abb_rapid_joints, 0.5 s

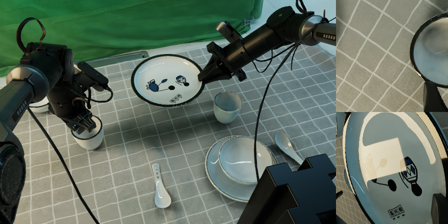R joints 2 114 -80 51 55 -14, 415 -121 130, 15 72 -67, -12 -66 -74, 9. L joints -16 100 -76 7 60 36, 362 209 116, 17 4 -98, -80 -58 -16, 33. Camera -92 109 661, 61 -16 -77, -26 -97 0
T_ROB_R: MoveAbsJ [2.2,114.0,-79.9,51.1,55.3,-14.1], vmax, fine, tool0;
T_ROB_R: g_MoveTo 9.2;
T_ROB_L: MoveAbsJ [-16.0,100.2,-76.3,6.8,60.4,35.8], vmax, fine, tool0;
T_ROB_L: g_MoveTo 32.9;

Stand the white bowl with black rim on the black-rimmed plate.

T_ROB_R: MoveAbsJ [21.5,111.2,-80.5,48.9,57.7,-11.0], vmax, fine, tool0;
T_ROB_R: g_MoveTo 0.0;
T_ROB_L: MoveAbsJ [0.8,120.2,-105.2,1.0,65.8,87.3], vmax, fine, tool0;
T_ROB_L: g_MoveTo 32.2;
